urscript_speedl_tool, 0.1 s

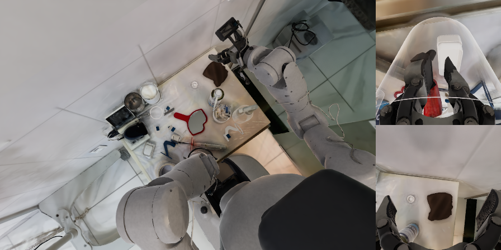R 120 741 383, -55 60 58, 72 0 69, 121. L 42 950 -69, 0 100 0, -89 0 -46, 11. Camera 995, 0 99 11, 100 0 0

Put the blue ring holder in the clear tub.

speedl(in_tool([0.000, 0.000, 0.000, 0.00, 0.00, 0.00]), a=5) # right
rq_move(0) # right
speedl(in_tool([-0.002, 0.000, -0.117, 0.00, 0.00, 0.00]), a=5) # left
rq_move(231) # left
